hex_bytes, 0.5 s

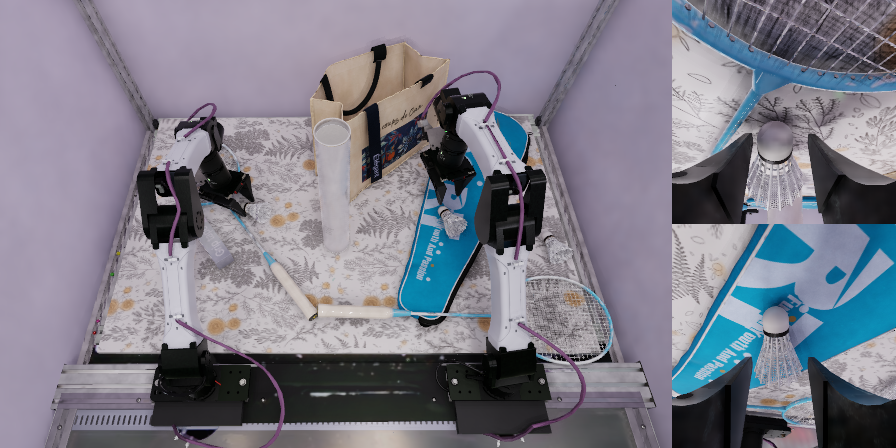R 256 866 602, -1 100 1, 95 1 31, 46. L -255 944 623, 16 98 -8, 42 1 91, 43. Camera 961, -1 86 51, 100 2 0

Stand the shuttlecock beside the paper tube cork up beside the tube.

8077EB8157FA7887E672C8008027F88008008007B3
